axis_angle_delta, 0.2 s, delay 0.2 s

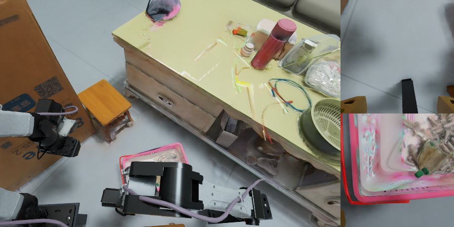R 102 23 233, 35 -7 -93, 27 -95 18, 82. L 225 289 373, 6 -1 -100, -17 -98 0, 51. Camera -11 -5 1069, 49 -13 -86, -6 -99 11

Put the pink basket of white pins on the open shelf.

right position: -0.9 3.1 -2.5; rotation: -0.20 -0.88 -0.43 1.1; gripper: 8.3
left position: -0.1 0.0 0.0; rotation: -0.42 0.91 -0.02 0.3; gripper: 5.2
